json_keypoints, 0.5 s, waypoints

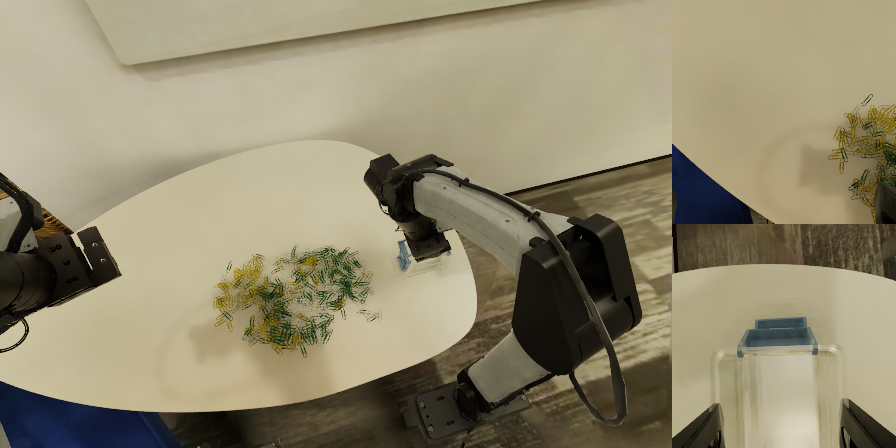R 289 -251 106, 5 -48 -88, -100 4 -8, 57. L 267 312 301, 44 14 -89, 29 -96 0, 98. Camera 12 27 701, 52 -14 -84, -27 -96 0
{"right": {"points": [283.1, -193.9, 211.4, 328.0, -252.9, 109.4, 250.9, -249.8, 103.0]}, "left": {"points": [214.3, 295.7, 408.0, 284.4, 255.8, 301.4, 249.8, 368.2, 301.5]}}

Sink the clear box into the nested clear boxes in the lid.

{"right": {"points": [294.7, -200.2, 202.0, 330.5, -250.8, 93.0, 258.0, -249.1, 92.5]}, "left": {"points": [214.4, 295.7, 408.0, 284.4, 255.7, 301.4, 249.7, 368.5, 301.5]}}
